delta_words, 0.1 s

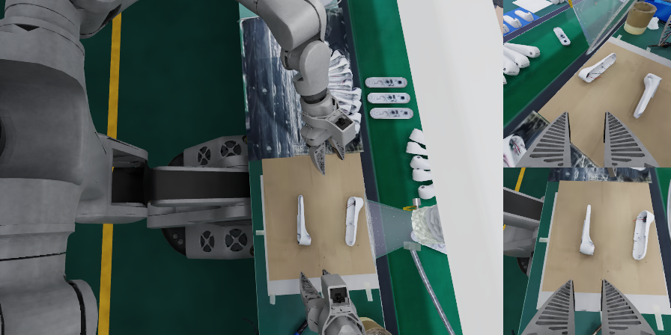R 162 762 -132, -3 94 35, 99 0 10, 49. L 226 765 172, 35 82 -46, -78 -1 -62, 62. Base. Camera 845, 0 98 20, 100 0 0

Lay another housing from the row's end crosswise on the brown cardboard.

R left 7 down 7 near 3 tipleft 1 open 1 L right 3 down 6 away 25 ccw 6 tipleft 1 open 2 B500500500
